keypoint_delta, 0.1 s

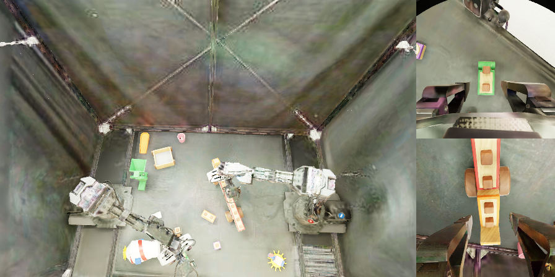R 80 1119 363, -5 98 21, -94 2 -33, 44. L -100 1186 20, 16 96 -21, -81 1 -59, 51. Camera 1244, 1 90 44, 100 -2 0

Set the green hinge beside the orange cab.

R500500500504500501496500499 L501514498492501499499502504
